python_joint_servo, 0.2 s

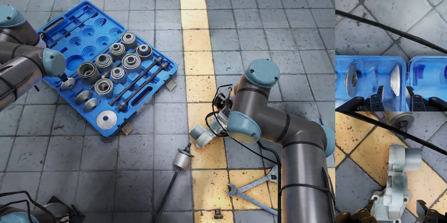R joints 99 -60 77 -108 -90 24, 659 -68 151, 0 0 -100, 27 96 0, 71. L joints 110 -75 102 -118 -90 30, 481 617 133, 0 0 -100, 17 98 0, 40. Camera 322 -9 849, 33 20 -93, 51 -86 0
right.servo_j([1.723, -1.045, 1.351, -1.881, -1.573, 0.425])
right.gripper.move(0.071)
left.servo_j([1.912, -1.307, 1.788, -2.053, -1.575, 0.519])
left.gripper.move(0.040)

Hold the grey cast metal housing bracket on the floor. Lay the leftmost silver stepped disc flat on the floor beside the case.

right.servo_j([1.726, -1.029, 1.357, -1.900, -1.571, 0.431])
right.gripper.move(0.072)
left.servo_j([1.914, -1.293, 1.796, -2.074, -1.572, 0.520])
